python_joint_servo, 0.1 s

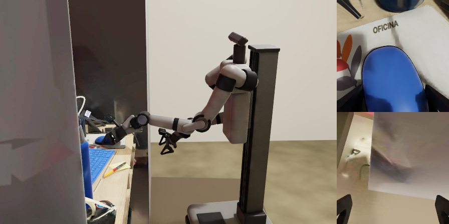R joints 43 21 8 -126 -3 34 -1, 388 -283 -179, 71 -16 -69, 0 -97 23, 89. L joints -18 -6 -15 -79 -2 41 -12, 703 -6 19, 73 -38 -57, -46 -89 0, 64. Torso joints 520. Base. Camera 636 1795 821, -13 -93 -34, -99 14 0
right.servo_j([0.753, 0.365, 0.132, -2.197, -0.057, 0.588, -0.016])
right.gripper.move(0.089)
left.servo_j([-0.315, -0.109, -0.267, -1.373, -0.033, 0.720, -0.203])
left.gripper.move(0.064)
torso.move(0.520)
base.move(0.000, 0.000, 0.000)

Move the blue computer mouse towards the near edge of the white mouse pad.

left.servo_j([-0.310, -0.107, -0.267, -1.400, -0.032, 0.739, -0.203])
left.gripper.move(0.051)
